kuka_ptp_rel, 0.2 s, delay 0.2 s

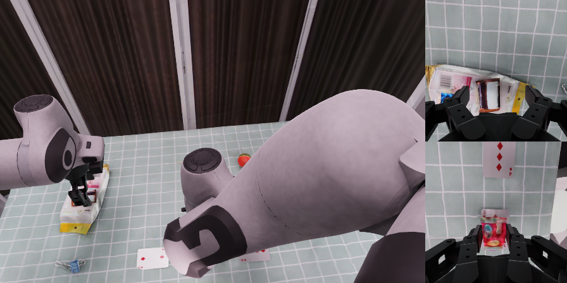R joints 30 -2 5 -159 1 155 73, 308 -34 78, -4 -2 -100, -99 -10 4, 32. L joints 3 3 3 -146 1 150 43, 454 299 113, 1 1 -100, -99 -13 -1, 78. Camera 9 -36 809, 66 -2 -75, -4 -100 -1

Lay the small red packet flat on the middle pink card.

R: PTP_REL {A1 0.10, A2 2.92, A3 -0.02, A4 0.30, A5 -1.42, A6 2.51, A7 1.38}
R: GRIP(16.5)
L: PTP_REL {A1 0.59, A2 2.17, A3 -0.27, A4 0.42, A5 -0.12, A6 1.67, A7 0.39}
L: GRIP(78.0)
